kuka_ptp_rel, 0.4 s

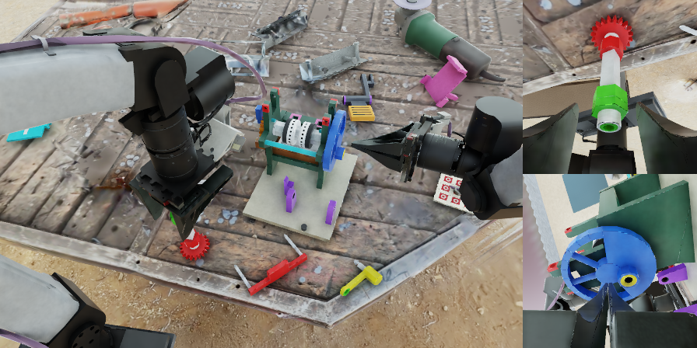R joints 11 118 39 68 -56 101, 350 -65 103, 38 92 -11, -37 4 -93, 0. L joints -29 84 62 -70 -1 -1, 175 207 104, -1 4 -100, -47 -88 -3, 56. Camera -82 1 558, 61 15 -78, 15 -99 -8

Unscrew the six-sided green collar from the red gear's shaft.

L: PTP_REL {A1 0.11, A2 0.05, A3 -0.02, A4 0.17, A5 -0.11, A6 0.26}
L: GRIP(55.9)
